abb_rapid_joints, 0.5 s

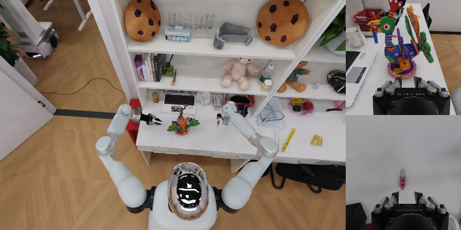R joints 8 47 -59 66 -45 43 -49, 645 -333 87, 28 1 -96, 24 97 8, 36. L joints 0 -48 56 -45 -50 -12 75, 585 153 141, -1 -83 -55, -100 1 1, 28. Camera -86 42 1442, 49 1 -87, 0 -100 -1
T_ROB_R: MoveAbsJ [8.3,46.8,-59.3,66.5,-45.0,42.5,-48.7], vmax, fine, tool0;
T_ROB_R: g_MoveTo 35.8;
T_ROB_L: MoveAbsJ [-0.4,-48.3,55.6,-45.4,-50.4,-11.6,75.1], vmax, fine, tool0;
T_ROB_L: g_MoveTo 27.7;

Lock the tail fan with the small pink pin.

T_ROB_R: MoveAbsJ [11.3,49.5,-66.0,60.2,-43.2,43.4,-44.0], vmax, fine, tool0;
T_ROB_R: g_MoveTo 34.5;
T_ROB_L: g_MoveTo 28.1;
